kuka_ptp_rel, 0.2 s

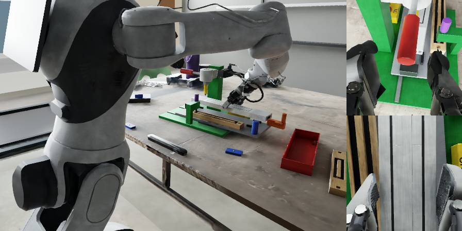R joints 15 -57 -34 -64 -25 -57 5, 508 -120 99, -3 64 -77, 100 6 1, 60. L joints -21 -30 36 -89 19 -44 17, 484 161 236, 25 -90 -35, -96 -27 0, 46. Camera -370 -711 445, 64 68 -36, 73 -68 0

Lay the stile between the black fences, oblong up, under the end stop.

R: PTP_REL {A1 2.43, A2 -8.53, A3 -14.26, A4 6.60, A5 -3.20, A6 0.16, A7 -19.79}
R: GRIP(18.6)
L: GRIP(45.4)
